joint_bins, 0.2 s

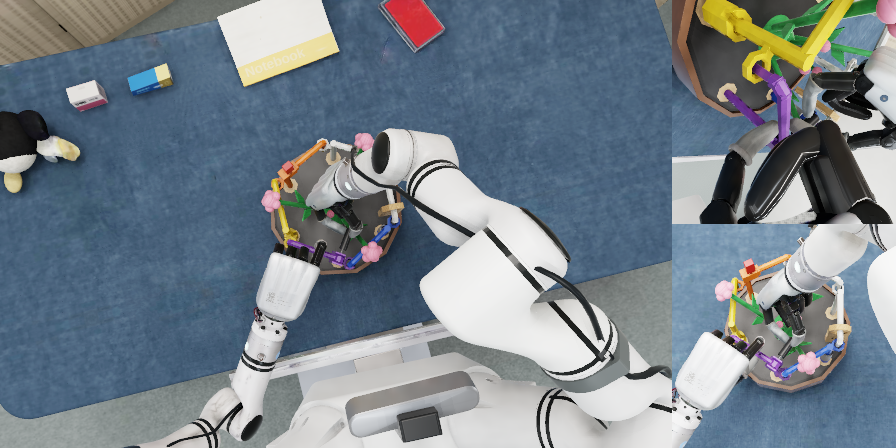R joints 129 -86 -42 -73 -125 37 122, 288 2 154, -85 -2 -52, 41 59 -70, 12, tips -19 104 110, -37 116 136, -30 83 79, -44 83 63, -60 81 54. L joints -5 -113 -4 -73 125 82 38, 271 59 152, 26 -75 -61, 60 -38 71, 9, tips 14 101 114, 41 112 136, 32 81 77, 43 81 61, 56 86 48. Camera 225 42 1008, 10 -2 -99, -24 -97 0

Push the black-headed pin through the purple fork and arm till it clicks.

129 128 129 126 129 127 128 0 128 128 128 128 128 128 128 128 128 128 128 128 128 128 128 128 128 128 128 128 128 128 0 128 128 128 128 128 128 128 128 128 128 128 128 128 128 128
